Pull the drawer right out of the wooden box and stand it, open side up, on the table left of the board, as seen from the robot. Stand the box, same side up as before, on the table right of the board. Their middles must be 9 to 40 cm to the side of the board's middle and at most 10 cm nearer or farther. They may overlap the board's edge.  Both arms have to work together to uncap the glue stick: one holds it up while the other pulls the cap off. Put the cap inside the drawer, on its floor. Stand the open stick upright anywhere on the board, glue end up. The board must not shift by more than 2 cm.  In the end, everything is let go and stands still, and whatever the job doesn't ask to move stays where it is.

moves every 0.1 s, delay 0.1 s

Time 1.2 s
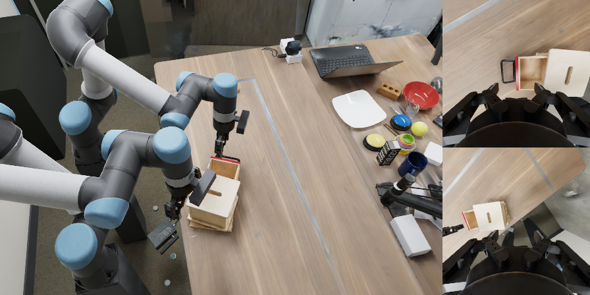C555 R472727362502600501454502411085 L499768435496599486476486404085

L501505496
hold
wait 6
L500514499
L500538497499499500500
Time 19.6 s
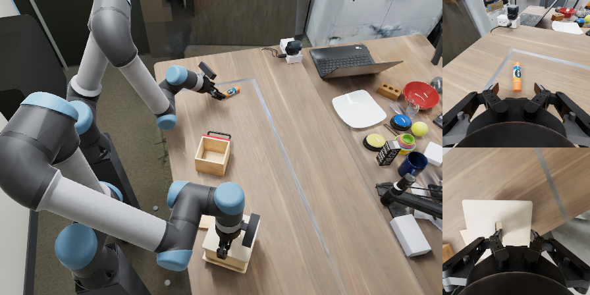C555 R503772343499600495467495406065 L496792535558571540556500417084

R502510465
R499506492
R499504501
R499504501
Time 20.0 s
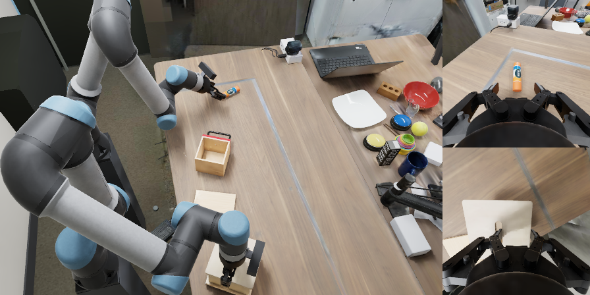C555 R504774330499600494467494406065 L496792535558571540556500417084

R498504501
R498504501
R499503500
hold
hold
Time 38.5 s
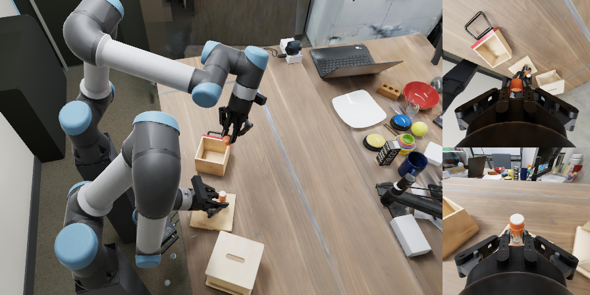C555 R500793398578557526532500405026 L502746432472589465571494430025

L471571543513518491490
L476553535510514494490
L484533522506509496490
L492514510503504498490
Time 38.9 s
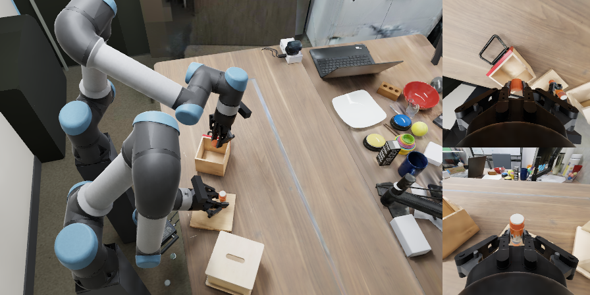C555 R500793398578557526532500405026 L492770447477596484554499416025

L498503502
hold
hold
hold
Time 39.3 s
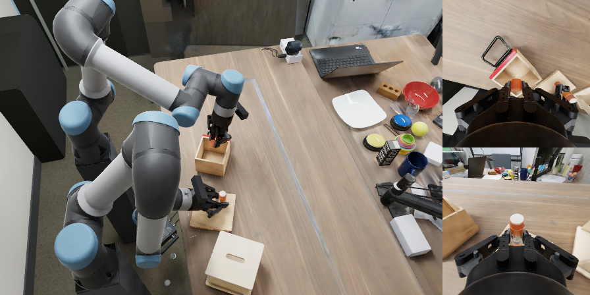C555 R500793398578557526532500405026 L491772448478597487552500415025

L499516497
L492551491
L483582487
L480576489
L487542495
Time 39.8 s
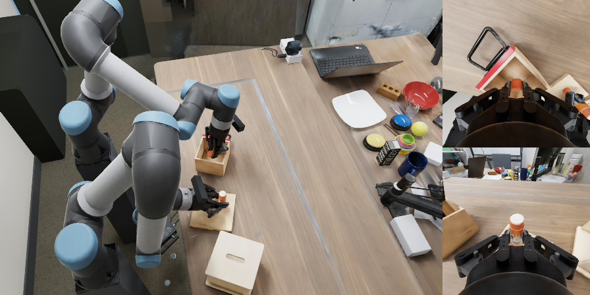C555 R500793398578557526532500405026 L487790445479597487552500415025

L495513499
L499503500
L499503499
L499503499
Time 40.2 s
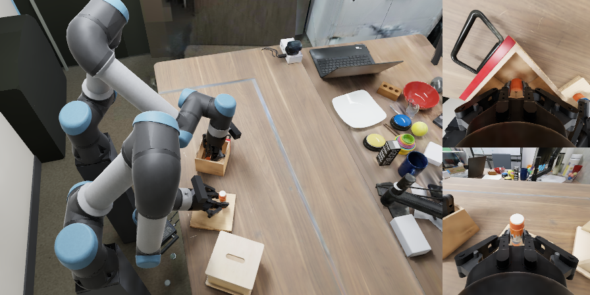C555 R500793398578557526532500405026 L485797445479597487552500415025

L499502500
hold
hold
hold
R500500500500500499535 L500500500500500500514
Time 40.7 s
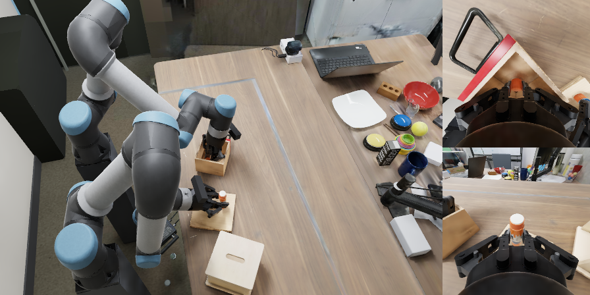C555 R500793398578557526532500405026 L485797444478597487552500415025

R500500500500500499535 L500500500500500500507
R500500500500500500535 L500500500500500500507
R500501500500500501526
R499497500500500500514 L501496501
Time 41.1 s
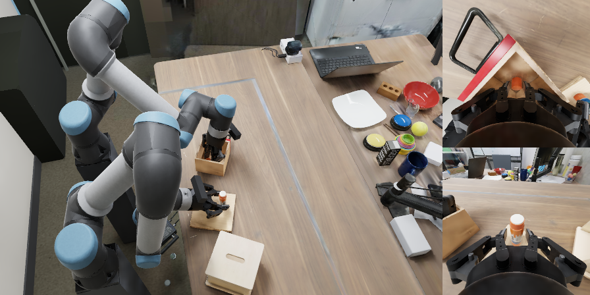C555 R500793398578557526532500405052 L485797444478597487552500415032

R498493499 L502492501
R495482498 L505481502
R493475498 L507473503
R491465497 L510462505
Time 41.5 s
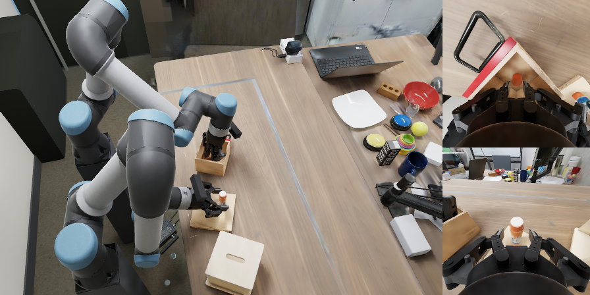C555 R499789398578557526532500405060 L485794445477596487552501415032

R490461497 L511458506
R490460496 L511457506
R490463497 L510460505
R494479498 L507474503
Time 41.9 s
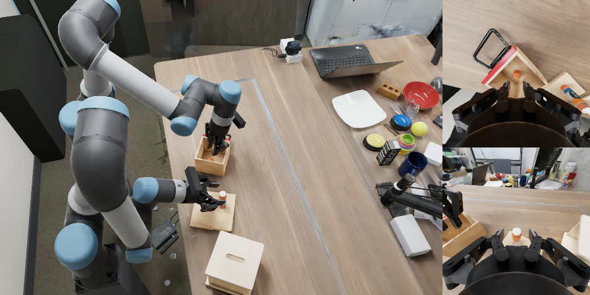C555 R496775397578557526532500405060 L488781447477596487552501415032

R497491499 L505486502
L502496501
L502496501
L501497500
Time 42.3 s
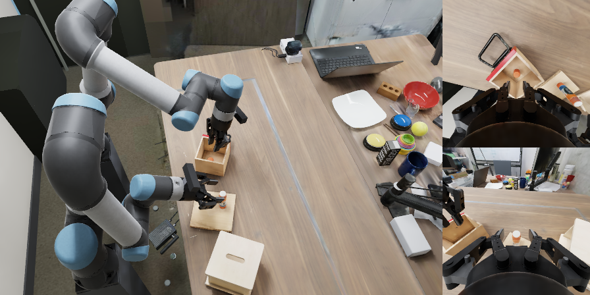C555 R495771396578557526532500405060 L490777447478597487552500415032

hold
hold
hold
hold
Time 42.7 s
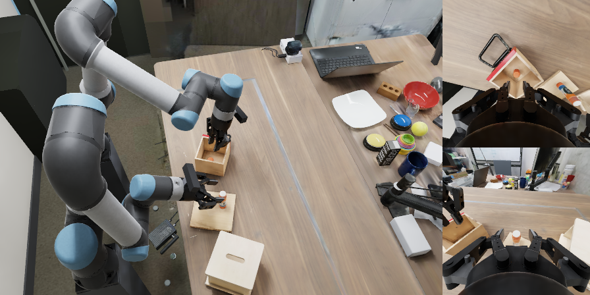C555 R495771396578557526532500405060 L490776447478597487552500415032

hold
hold
hold
hold
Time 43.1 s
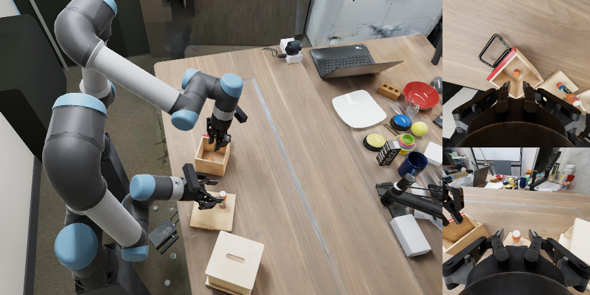C555 R495772396578557526532500405060 L490776447478597487552500415032

hold
hold
hold
hold
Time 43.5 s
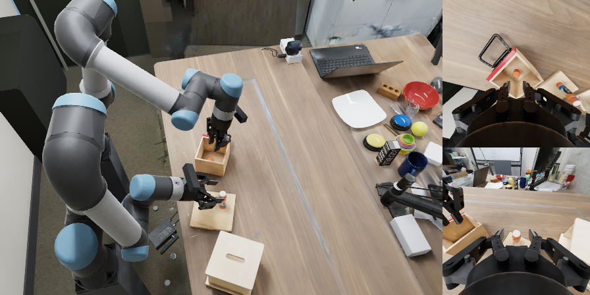C555 R495772396578557526532500405060 L490776447478597487552500415032

hold
hold
hold
hold
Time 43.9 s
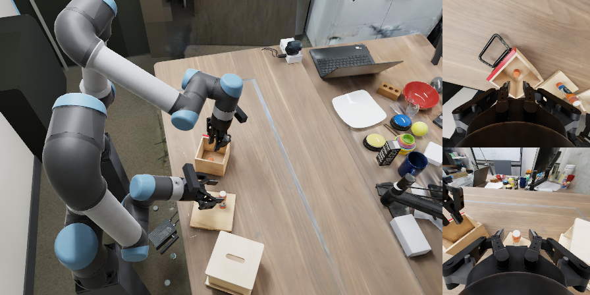C555 R495772396578557526532500405060 L490776447478597487552500415032

done
